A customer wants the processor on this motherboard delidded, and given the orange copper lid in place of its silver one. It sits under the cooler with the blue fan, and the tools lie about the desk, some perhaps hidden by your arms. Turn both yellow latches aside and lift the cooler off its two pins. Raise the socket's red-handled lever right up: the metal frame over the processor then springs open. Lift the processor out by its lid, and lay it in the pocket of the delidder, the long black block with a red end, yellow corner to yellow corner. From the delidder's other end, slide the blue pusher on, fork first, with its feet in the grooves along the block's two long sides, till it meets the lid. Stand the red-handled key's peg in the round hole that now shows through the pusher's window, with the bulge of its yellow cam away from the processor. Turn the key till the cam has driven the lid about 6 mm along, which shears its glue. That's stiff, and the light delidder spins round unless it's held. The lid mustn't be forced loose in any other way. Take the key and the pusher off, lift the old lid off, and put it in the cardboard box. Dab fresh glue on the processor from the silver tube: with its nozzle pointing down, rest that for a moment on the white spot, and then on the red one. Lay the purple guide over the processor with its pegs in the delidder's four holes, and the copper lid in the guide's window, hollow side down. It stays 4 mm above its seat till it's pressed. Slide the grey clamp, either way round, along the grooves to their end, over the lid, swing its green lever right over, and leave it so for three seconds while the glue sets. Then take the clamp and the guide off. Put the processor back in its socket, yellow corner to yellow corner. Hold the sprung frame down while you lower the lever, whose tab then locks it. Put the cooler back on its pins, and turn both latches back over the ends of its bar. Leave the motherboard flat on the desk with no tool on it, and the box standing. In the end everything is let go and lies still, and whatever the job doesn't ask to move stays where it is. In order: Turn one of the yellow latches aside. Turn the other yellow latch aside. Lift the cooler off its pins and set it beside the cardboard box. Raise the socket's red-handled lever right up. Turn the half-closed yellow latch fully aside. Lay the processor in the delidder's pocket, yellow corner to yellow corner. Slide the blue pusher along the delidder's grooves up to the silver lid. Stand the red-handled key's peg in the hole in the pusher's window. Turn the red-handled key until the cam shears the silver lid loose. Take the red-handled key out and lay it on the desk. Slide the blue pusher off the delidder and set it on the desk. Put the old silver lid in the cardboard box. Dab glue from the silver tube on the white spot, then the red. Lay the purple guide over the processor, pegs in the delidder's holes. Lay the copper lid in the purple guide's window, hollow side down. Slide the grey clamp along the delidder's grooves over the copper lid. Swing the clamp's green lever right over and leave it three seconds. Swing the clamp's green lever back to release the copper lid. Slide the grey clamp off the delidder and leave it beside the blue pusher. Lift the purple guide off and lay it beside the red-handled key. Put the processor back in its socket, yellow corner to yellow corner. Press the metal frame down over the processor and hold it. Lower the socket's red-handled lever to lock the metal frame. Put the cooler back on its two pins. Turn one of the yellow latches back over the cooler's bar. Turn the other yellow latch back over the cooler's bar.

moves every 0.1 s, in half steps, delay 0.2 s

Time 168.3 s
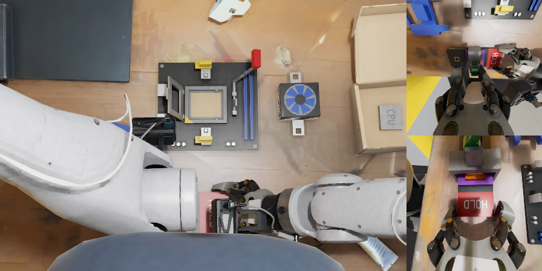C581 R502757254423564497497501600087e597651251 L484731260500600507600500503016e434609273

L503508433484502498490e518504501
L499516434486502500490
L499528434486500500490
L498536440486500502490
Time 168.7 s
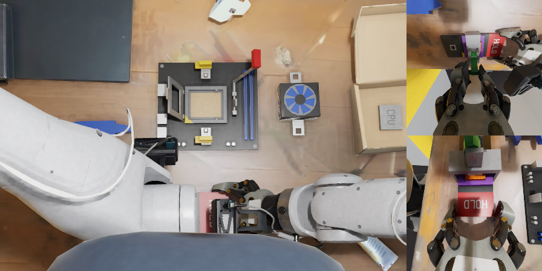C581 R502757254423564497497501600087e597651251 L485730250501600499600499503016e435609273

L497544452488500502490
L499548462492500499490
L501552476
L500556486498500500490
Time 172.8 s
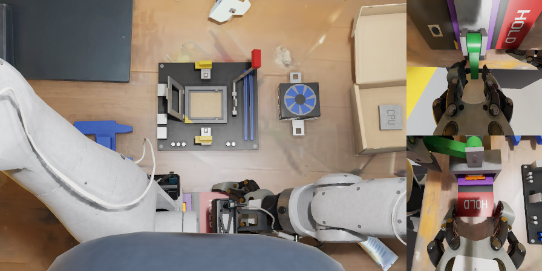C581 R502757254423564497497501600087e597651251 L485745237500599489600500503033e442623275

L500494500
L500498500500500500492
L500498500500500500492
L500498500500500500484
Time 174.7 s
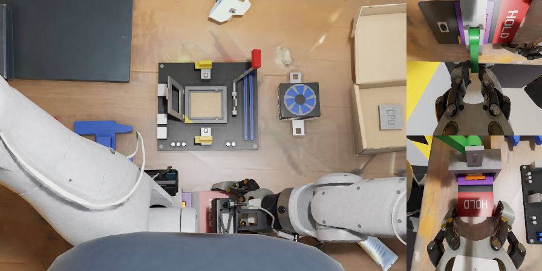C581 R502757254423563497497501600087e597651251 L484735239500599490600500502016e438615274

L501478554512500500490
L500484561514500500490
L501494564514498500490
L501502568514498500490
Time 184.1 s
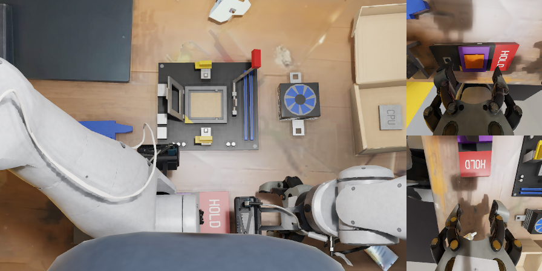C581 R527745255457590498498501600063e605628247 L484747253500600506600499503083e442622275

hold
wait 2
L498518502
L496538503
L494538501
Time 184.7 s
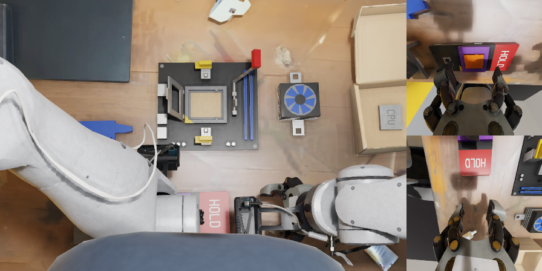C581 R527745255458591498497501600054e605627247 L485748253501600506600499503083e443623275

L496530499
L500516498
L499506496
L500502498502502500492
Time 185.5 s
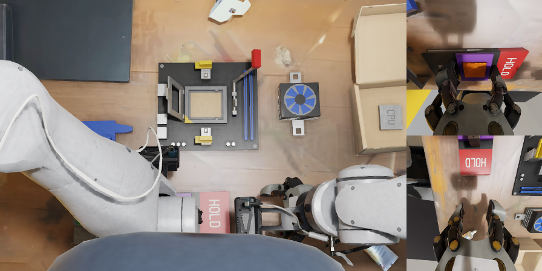C581 R527745255458591498497501600054e605627247 L484755254500600507600500503075e444628275

L502502500500500500484
L502502500500500500484
L502502500500500498492
L502502500500500498492
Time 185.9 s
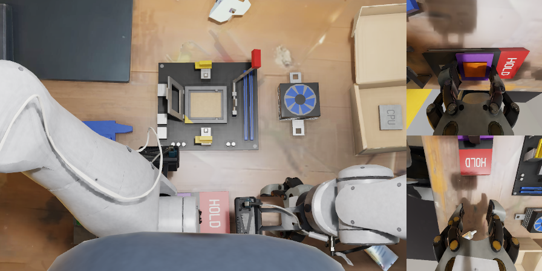C581 R527745255458591498497501600054e605627247 L484755253500600507600500502068e444628275

L502502500500500498492
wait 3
L502494500
L502488500
L500470500
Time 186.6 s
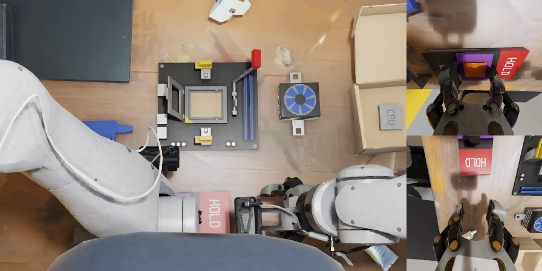C581 R527745255458591498497501600054e605627247 L484754253500600507600500502068e444627275

L500456500
L500470502
L501490504
hold
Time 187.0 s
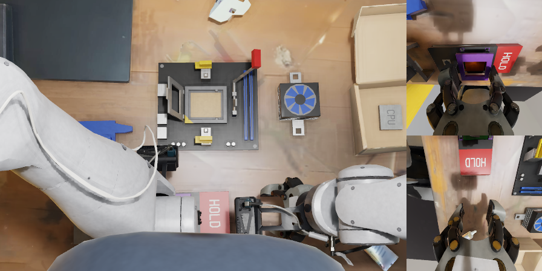C581 R527745255458591498497501600054e605627247 L484749253501600507600499502068e443623275

hold
L495486523500502502490
L492474546500506502490
L479460584502508500490
L464450602502512500490
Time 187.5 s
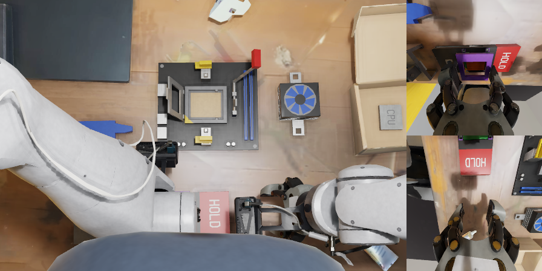C581 R527745255458591498497501600054e605627247 L483747255500600506600500501068e441620275

R478498499500500498500 L440452607502512500490
R458496500 L423458598502512500490
R419494497502500498500 L402468582502510502490
R396494494 L390476568502512502490
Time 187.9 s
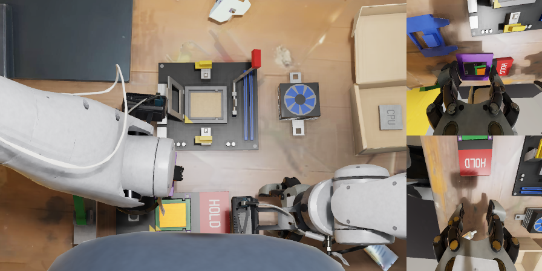C581 R525745255460591498497501600054e602628249 L475738274502600505600499490068e432608273

R384492490500496498500 L382488549500512502490
R386496492 L374496536500510502490
R382496492500496498500 L371508516500510502490e437490481
R384496492499498496500 L371516502500512502490
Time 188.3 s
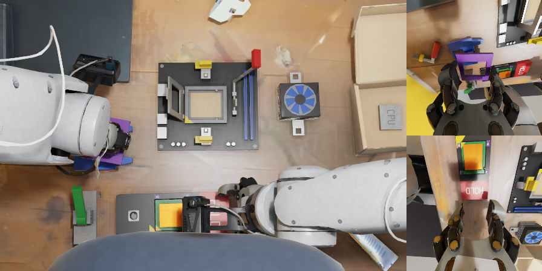C581 R506744255463593499499501600054e589632259 L453734286502600506598499480067e421600269

R410496494 L378526479498512502490
R439498494 L380534466498510502490
R471500498 L394546446498510500490
R488498498 L402554431498510502490
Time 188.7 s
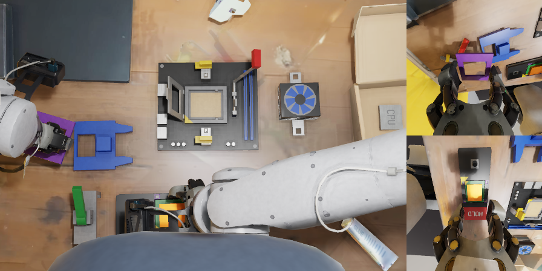C581 R487743254465594499497501600054e573637266 L428738286503600506595499470067e410600266

L429554423498510500490
L451552424498508500490
L470550442
L480550458496504501490
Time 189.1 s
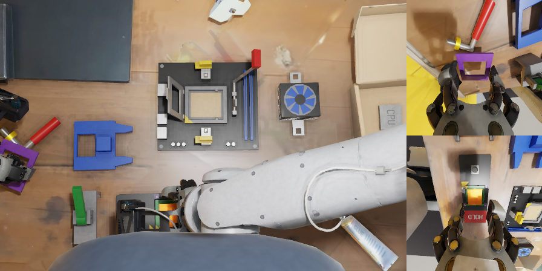C581 R485743254465594499497500600054e570638266 L411748274503600507592500462067e403607266

L489540481
L497530494
L500514500
L502504500
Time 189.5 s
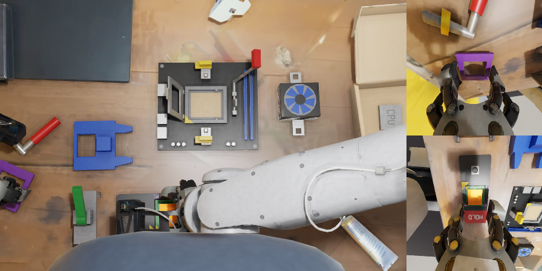C581 R485743254465593499497501600054e570638266 L407757267503600505591500460067e401615267

L502502500500498500517
L500502500500498500517
L500500500500500500512
hold
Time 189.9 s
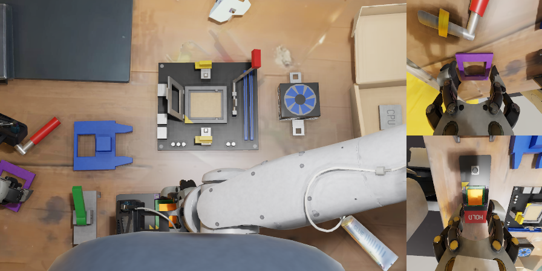C581 R485743254464593499498501600054e570638266 L407758267503600505592500460076e401616267

hold
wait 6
L500482498
L500464498
L500456500
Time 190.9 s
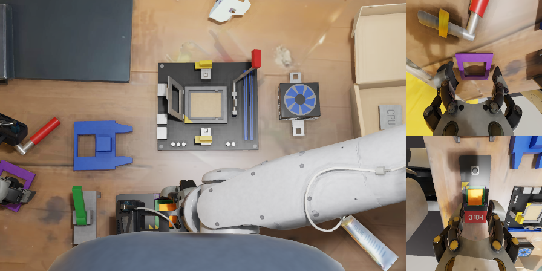C581 R485743254464593499498501600054e570638266 L407758267503600505592499460082e401615267

L500456500
L500474500e490474487
L500492502e491492493
hold
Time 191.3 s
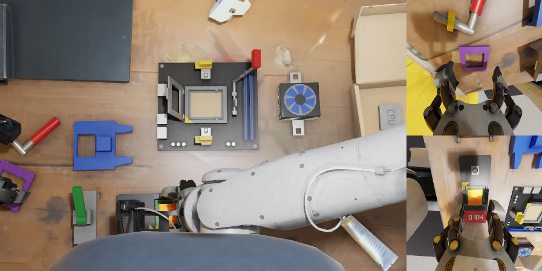C581 R485743254464593499498501600054e570638266 L407750266502600505592500460082e401608265

hold
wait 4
R498520500
R498542498
R499548496
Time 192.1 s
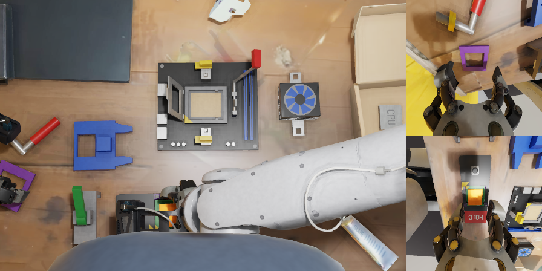C581 R484744254464593499498501600054e570639266 L407749266503600505592500460082e400607264

R499540496
R498532498
R498530498
R500518498
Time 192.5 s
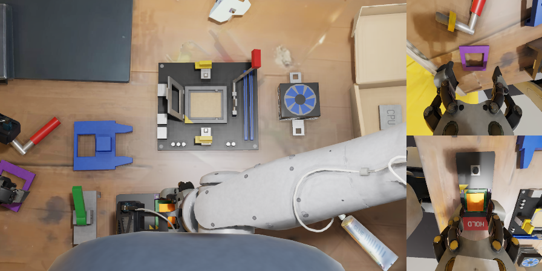C581 R484751254464593499498501600054e568644266 L407749267503600505592500460082e400607264

R502508500
R500502502500500498492
R500502502500500498492
R500502500500500500484
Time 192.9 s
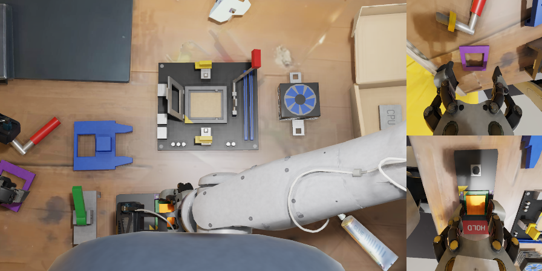C581 R483754253465593498498501600052e567646266 L407749267503600505592500460082e400607264

R500500500500500500484
R500500500500500500484
R500500500500500500492
R500500500500500500492
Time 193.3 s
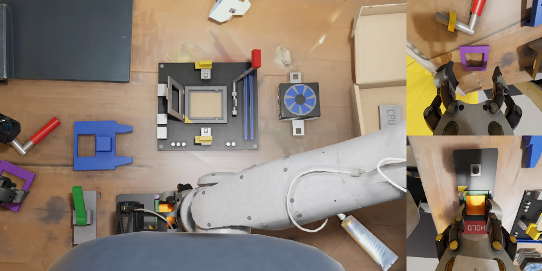C581 R483754253465594498498501600042e566646266 L407749267503600505592500460082e400607264

R500500500500500500492
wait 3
R500492500 L516486510510514499500
R500484500 L529472522518528496500
R501456504 L558456538529548492500
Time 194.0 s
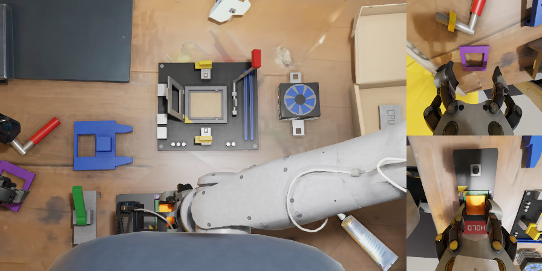C581 R483754253465594498498501600042e566645266 L408749267503600506591500458082e400607264

R501434508 L576446554539562493500
R504406532 L591448558539566491492
R513390551 L593456560539566491492
R520400586 L596464563541566492484
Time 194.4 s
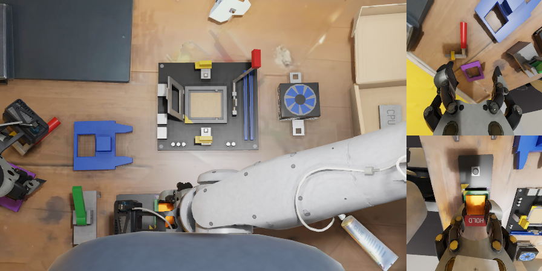C581 R484744254466594497498502600042e569639266 L421740276515595526569509429081e406601265

R525418606 L597470561541566490484
R533450625504504499490 L595480557539568491484
R535472632504504499490 L586488555539566493484
R538508630 L564494540531552494484
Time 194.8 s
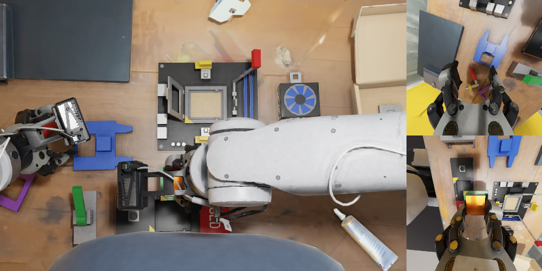C581 R488727269465594497497502600042e577627264 L441733290539583541529531410062e415601268

R536530626 L544500526522538495484
R535568604502504500490 L520502511512520498484
R529590589 L504502501504506499484
R523598551 L501502496500500500484
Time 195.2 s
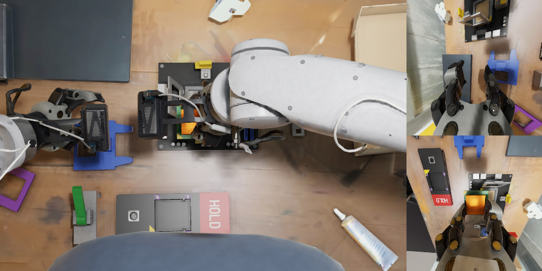C581 R495729295465593499498501600042e577628264 L452731298556572541501549413040e421606271

R515592532 L502500498500500500484
R505574509 L502500498500500500484
R502556500 L502500498500502500487
R499528496 L502500498500502500490
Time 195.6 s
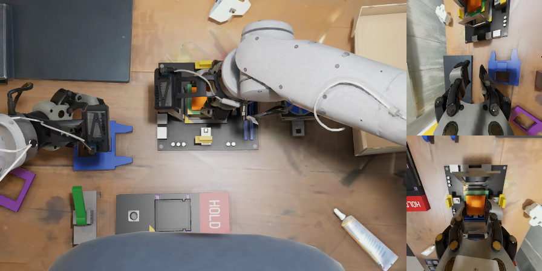C581 R498746306464593500499500600042e571639266 L453731298556571541500550413017e421607272

R502510498 L500500500500500500492
hold
hold
hold
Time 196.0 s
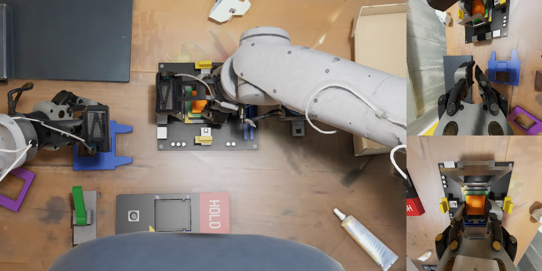C581 R498751306465594499500500600042e569643266 L453731298556571541500550413000e421607272

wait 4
R502506500
R502510498498502500490
R502512498498502502490
R500512498
R502508498
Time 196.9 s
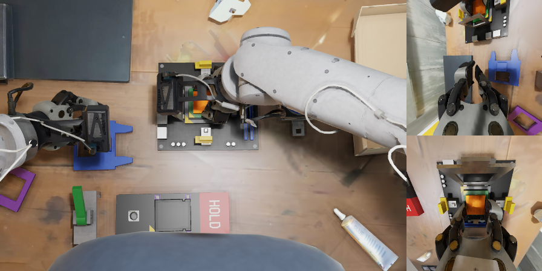C581 R499753305464593499500501600042e569644266 L453731298556571541500550413000e421607272

R502504500
R500504500
R500506500
R500506500
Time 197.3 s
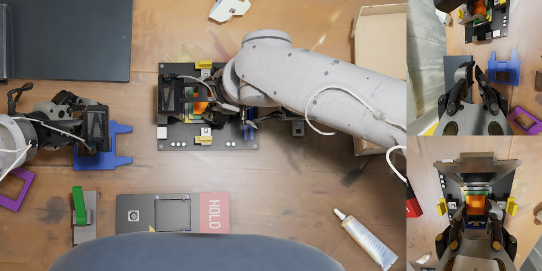C581 R499754305464593499500501600042e569645266 L453731298556571541500550413000e421607272

hold
R500500500500500500514
R500500500500498500512
R500500500500498500508
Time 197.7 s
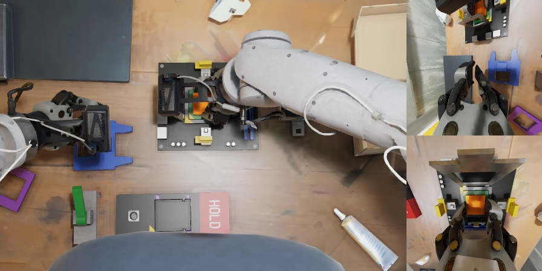C581 R499755305464593499500501600043e569645266 L453731298556571541500550413000e421607272

hold
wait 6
R500472498
R501444494
R513434474501502504500 L512502500493512505500
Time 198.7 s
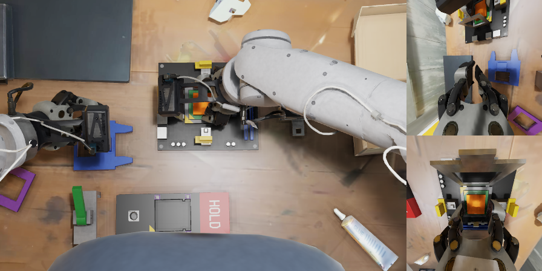C581 R499754305464593498499501600053e570644266 L453731298556571541500550413000e422607272

R525438450501502508500 L522502501488522512500
R558454452499502510500 L545504516484538518500
R582466468500502512500 L561512518477550525500
R606478489500502512460 L570520525479554525500
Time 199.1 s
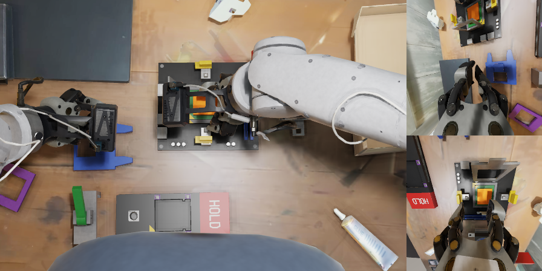C581 R502743298461592498499501600053e579636263 L456733297556578528487542410000e428606272

R615482502500502514460 L572528522479554525500
R613486517500504514460 L555532515483542521500
R604488520500506512479 L540528515488530514500
R567492545501506508495 L517516506493516507500
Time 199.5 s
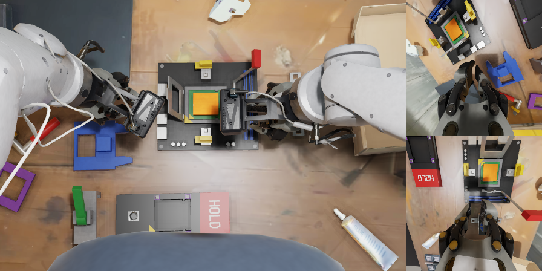C581 R522738295452587498497501600013e596632255 L468737300544589494449519416000e445608272

R536498568 L507506505e486506504
R505500582 Le477498505
R490502588 L503498504
R484502573
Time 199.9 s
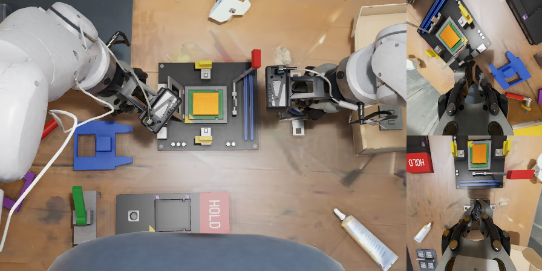C581 R534737305447585499500502600000e599633252 L472740301539591485439513422000e449613273

R486502557
R492502527
R493500509e487496508
Re493494505
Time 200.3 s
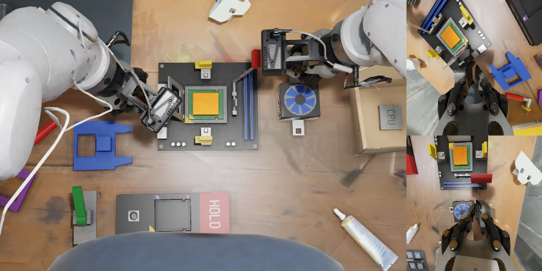C581 R532737318448585499500501600000e591636258 L472740301539591485439513422000e448613273

hold
hold
hold
hold
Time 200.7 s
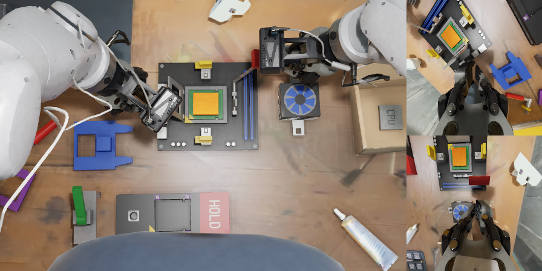C581 R532737318448585499500501600000e589636259 L472740301539591485439513422000e447614273

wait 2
L502516500
L504532501
L522534499
L536526499
L549504505515514508500
L550488513529524518500e540464482
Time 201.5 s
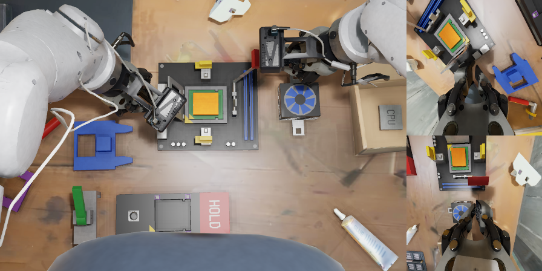C581 R532737318447585499500501600000e589636259 L475745302539591486440514421000e449617273

L558476512533528520500e539458478
L562476512530526516500
L563482503530526516500
L561488500531526518500
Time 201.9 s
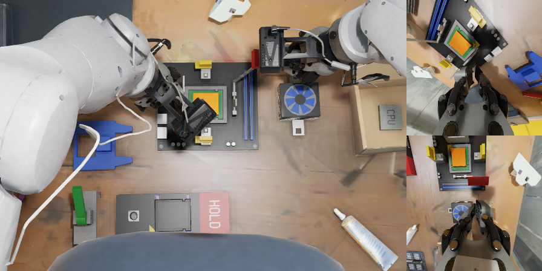C581 R532737318447585499500501600000e589636259 L484743305526597500426519435000e456612270

L561500489529526520500e536494481
L561508487531526518500e526506486
L560522482530526516500
L552536481531528520500
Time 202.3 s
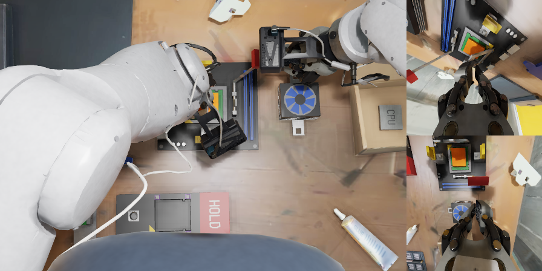C581 R532737318447585499500501600000e589636259 L495741307513597520413521455000e467610265

L541546478520520513500e502558512
L535550477509510505500e492560515
L520544483
L512536486
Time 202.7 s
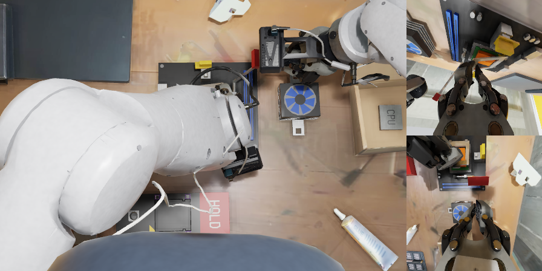C581 R532737318447585499500501600000e589636259 L505747305506592538405517474000e471617264

L503518494e487524510
L499508496e485512510
L501504496
L501502496
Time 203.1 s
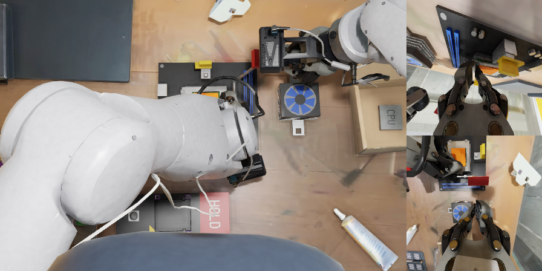C581 R532737318447585499500501600000e589636259 L507753304506592538405517475000e470624266

L501502496
L499502496
L499502496
L499502496
L499502496
L499502496
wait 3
R482496500 L500506500
R462490499 L500510500
R445482500500498498500 L500506500
R440476502501498494500 Le466518519
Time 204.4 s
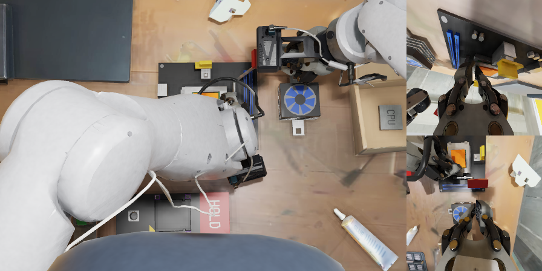C581 R530737318448585499500501600000e588635260 L507753303507592538405517475000e468625267

R434478503503498490500 Le459520522
R432482501501498490500
R430490502501498490500
R430496504500498488500e434484521 Le473516512
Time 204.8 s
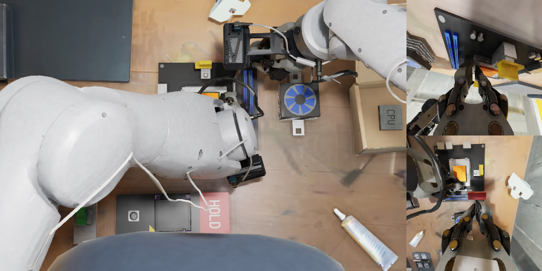C581 R518734319452588499501501600000e582632263 L507754303506592538405517475000e464628269

R430500504501498490500e430490520 Le466522515
R436508505502496488500
R438516503500498488500
R435522499500498488500
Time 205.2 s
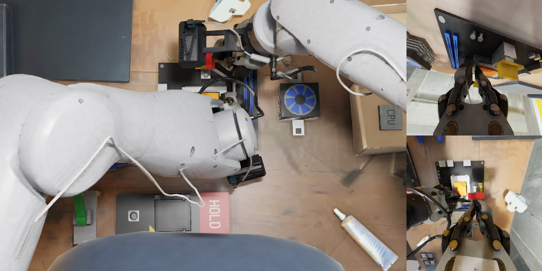C581 R505733319459591499501501600000e570631266 L507754303506592538405517475000e459630271

R437530499501498490500 Le475518510
R441538498501498490500 Le469522510
R451548499498500488500
R457556496498500488500
